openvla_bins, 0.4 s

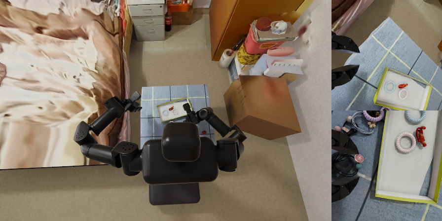R 191 88 1444, -6 17 98, 91 -40 13, 49. L -215 -31 1368, 35 2 94, 63 74 -25, 27. Camera 1440, -1 -32 -95

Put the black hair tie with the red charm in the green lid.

128 121 107 128 128 128 101 128 128 128 128 128 128 75
